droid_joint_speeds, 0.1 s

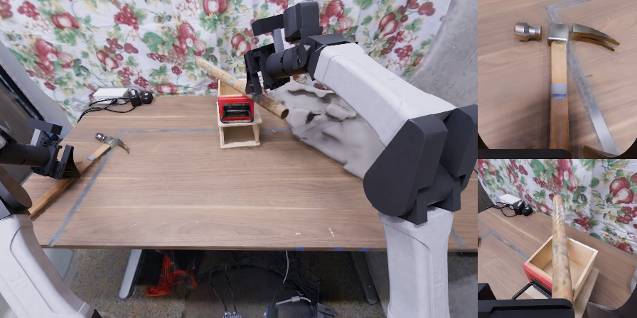R joints 17 127 131 -33 -18 -10, 568 -28 246, 71 54 -46, 61 -79 1, 64. L joints 42 144 126 -53 33 56, 442 571 25, 58 -21 -79, -34 -94 0, 61. Camera 6 23 545, 69 1 -73, 0 -100 -1

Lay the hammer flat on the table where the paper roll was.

[-0.01, -0.06, 0.01, 0.06, -0.03, 0.07, 0.14, 0.00, 0.01, 0.03, -0.03, 0.00, 0.01, 0.17]
